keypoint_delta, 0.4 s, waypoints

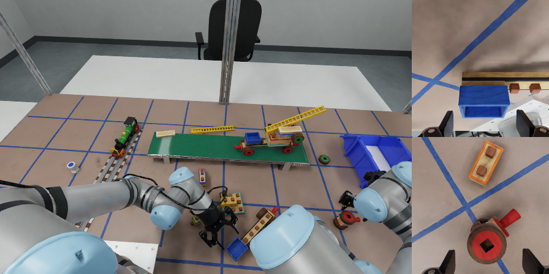R 569 785 328, 6 100 6, 82 -1 -57, 73. L 95 814 241, 58 69 -44, 74 -20 65, 72. Camera 897, 1 74 67, 100 -1 0

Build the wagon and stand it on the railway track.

R500500500504500497496500502 L528535478510497508492501492
